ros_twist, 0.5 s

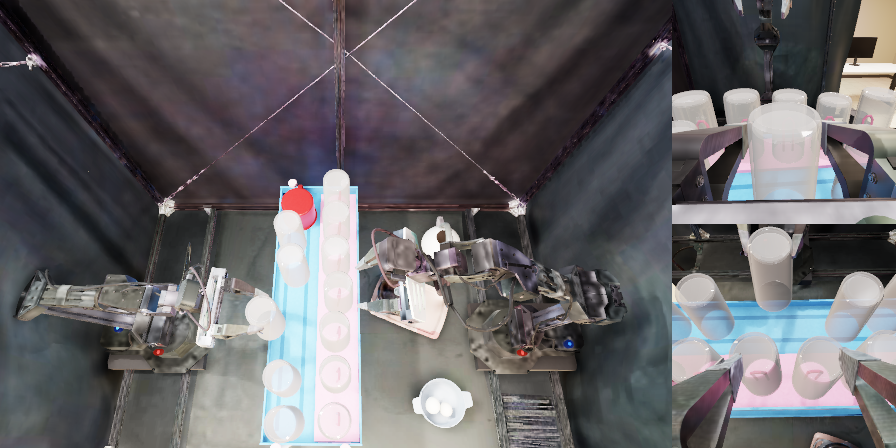R -2 -43 532, -2 82 -58, 100 3 1, 63. L -22 154 422, -9 -99 -6, -100 8 1, 55. Camera -208 -7 1213, 43 2 -90, 1 -100 -1

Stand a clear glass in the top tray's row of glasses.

right_twist: {linear: {x: 0.000, y: 0.000, z: 0.000}, angular: {x: 0.00, y: 0.00, z: 0.00}}
right_gripper: {position: 0.063}
left_twist: {linear: {x: -0.045, y: -0.057, z: -0.040}, angular: {x: -0.01, y: 0.01, z: -0.10}}
left_gripper: {position: 0.041}
